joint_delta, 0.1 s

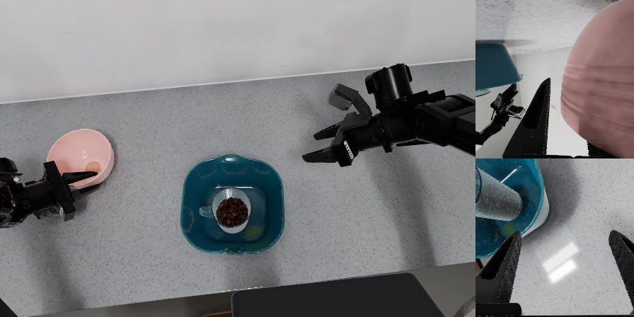R joints 13 112 -84 29 37 -23, 388 -139 158, 16 71 -68, 75 -54 -39, 80. L joints 22 124 -60 5 -67 -102, 391 348 67, 42 -76 -49, 90 43 10, 28. Camera 130 44 728, 39 -4 -92, -10 -100 0

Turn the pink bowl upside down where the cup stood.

R500500500500500500501 L498504505487494494472
